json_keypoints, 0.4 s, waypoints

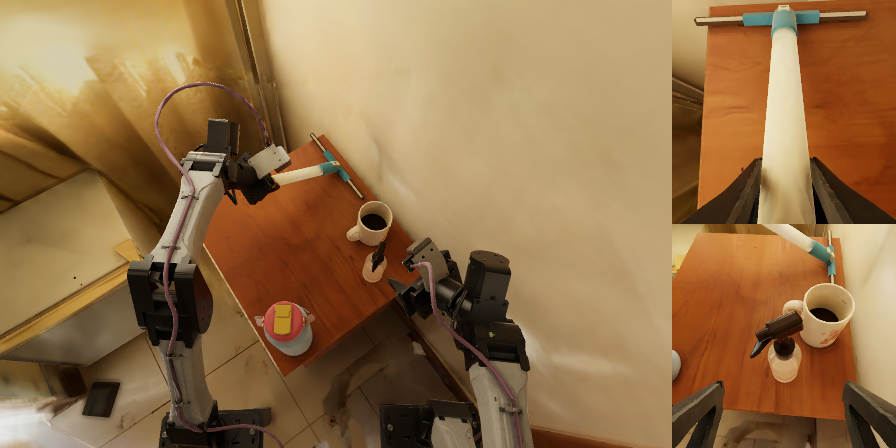R 284 -173 208, 62 48 -62, 62 -79 0, 73. L 531 111 126, 34 -45 -83, -84 -54 -4, 28. Camera 78 -18 927, 39 -2 -92, -3 -100 2
{"right": {"points": [210.1, -230.7, 282.2, 255.6, -135.9, 207.9, 313.0, -209.4, 207.8]}, "left": {"points": [490.6, 165.5, 225.4, 510.8, 98.2, 125.2, 550.8, 123.9, 127.4]}}

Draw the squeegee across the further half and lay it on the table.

{"right": {"points": [210.1, -230.8, 282.2, 255.4, -135.7, 207.9, 313.2, -209.7, 207.8]}, "left": {"points": [443.0, 230.3, 233.6, 468.1, 176.6, 128.8, 484.8, 187.5, 129.1]}}
